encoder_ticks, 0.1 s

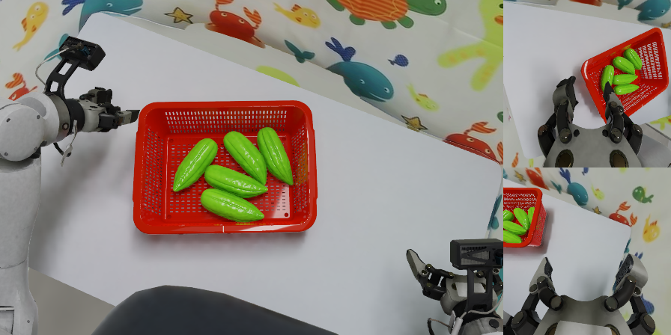R joints -106 -72 108 -133 -57 -22 56, 385 -262 209, 77 33 -55, 39 -92 -1, 121. L joints 82 -74 -112 -113 47 -8 -88, 417 346 190, 54 -27 -80, -6 -96 29, 50. Camera 197 8 1013, 24 9 -97, 36 -93 0
840,1224,3278,539,1400,1801,2688,121,2982,1211,768,761,2582,1960,1052,50

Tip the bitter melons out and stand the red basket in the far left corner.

776,1243,3351,531,1473,1718,2660,121,2997,1317,826,799,2493,2081,1055,49
